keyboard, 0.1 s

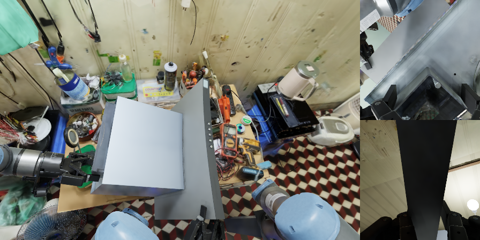R 146 606 28, 13 -38 92, -91 -41 -5, 38. L -212 651 149, 90 43 0, -31 64 71, 87. Camera 979, 8 87 48, 100 -9 0

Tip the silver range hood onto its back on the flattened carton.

R> x11 L> d1 w2 x1
